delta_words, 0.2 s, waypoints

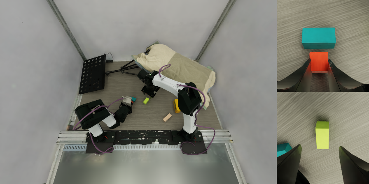R 54 772 410, 8 98 20, 81 6 -59, 59. L -87 825 364, 31 31 90, 95 0 -32, 25. Camera 854, -3 87 49, 100 3 0

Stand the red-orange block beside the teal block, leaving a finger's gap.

R left 4 down 10 near 10 tipnear 4 tipright 1 close 1 L left 2 near 3 tipaway 0 close 25
